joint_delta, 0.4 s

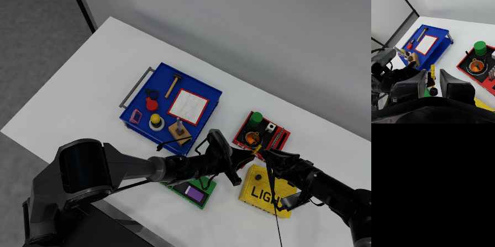R joints -2 115 -75 72 57 107, 428 -101 232, 28 81 -51, 64 -56 -53, 21. L joints -40 126 -60 8 -50 -23, 412 -59 189, 70 -69 -18, 61 72 -34, 7. Camera 167 1 835, 34 20 -92, 52 -86 0

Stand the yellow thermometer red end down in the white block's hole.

R516512500520480487501 L500500500500501500493
